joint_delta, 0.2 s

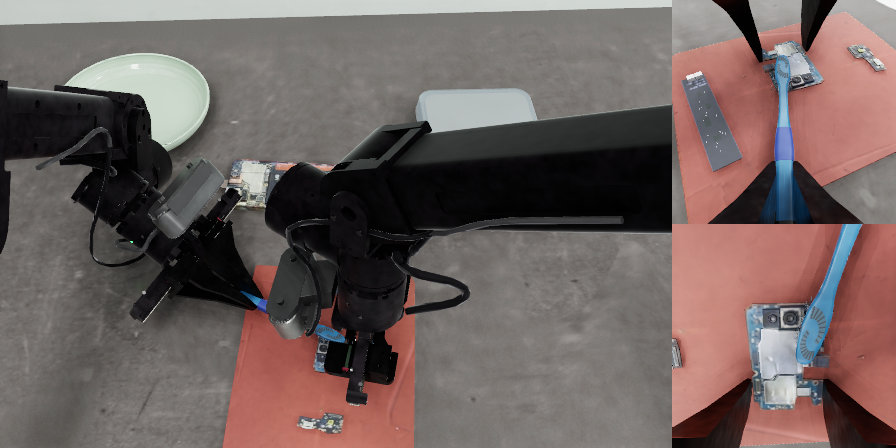R joints 50 113 80 -55 2 -26, 245 -35 15, -1 0 -100, 96 -27 -1, 42. L joints -13 133 94 -74 55 123, 316 82 20, -45 -74 -51, -85 53 -2, 10. Camera -75 21 612, 63 -5 -78, -7 -100 0

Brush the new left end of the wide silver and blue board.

R500500500500500500495 L498464448537489490490
